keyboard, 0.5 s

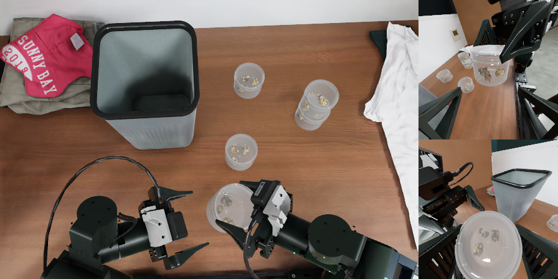R 44 627 118, -84 28 47, 52 12 85, 83. L -30 662 100, 90 31 32, 30 9 -95, 95. Camera 922, 0 93 36, 100 0 0

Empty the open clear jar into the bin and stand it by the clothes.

R> x41 L> d35 f8 w14 k1 q3 j1
